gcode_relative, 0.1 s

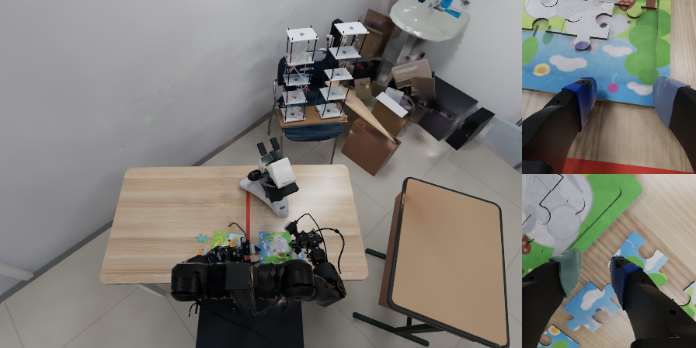R 239 -208 43, 24 24 -94, 68 -73 -1, 22. L 191 -52 16, 10 -88 -47, -99 -12 0, 40. Camera -155 -47 1329, 51 -1 -86, 0 -100 1

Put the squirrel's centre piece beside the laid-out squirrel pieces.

T1 G91 G1 X-0.9 Y13.3 Z-0.3 A0.3 B-0.3 C4.3 S20.8
T2 G91 G1 X0.0 Y0.0 Z0.0 A0.0 B0.0 C0.0 S39.9
